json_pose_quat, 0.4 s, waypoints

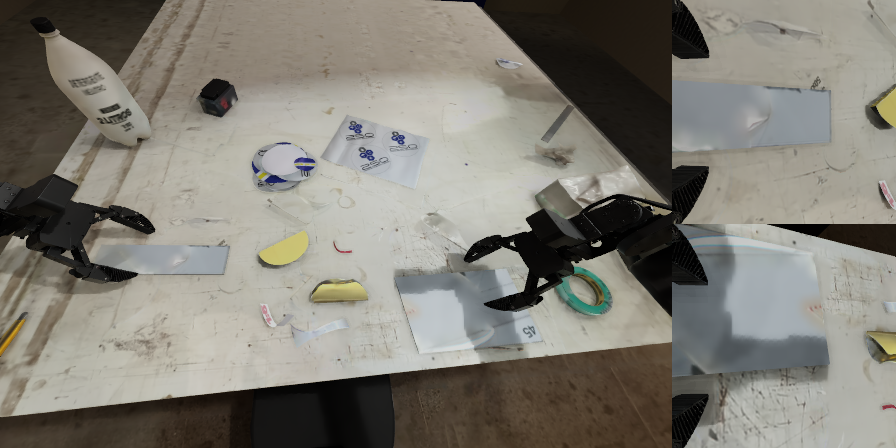R 287 -324 32, -11 50 -86, 99 4 -10, 93. L 380 382 27, -1 -50 -87, -100 3 0, 92. Camera 161 15 520, 50 -8 -86, -6 -100 6
{"right": {"position": [0.287, -0.324, 0.032], "rotation": [0.221, -0.679, -0.685, -0.145], "gripper": 0.093}, "left": {"position": [0.380, 0.382, 0.027], "rotation": [0.185, 0.672, -0.694, 0.182], "gripper": 0.092}}

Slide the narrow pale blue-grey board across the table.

{"right": {"position": [0.285, -0.326, 0.026], "rotation": [0.223, -0.675, -0.689, -0.144], "gripper": 0.092}, "left": {"position": [0.377, 0.382, 0.022], "rotation": [0.185, 0.672, -0.694, 0.181]}}
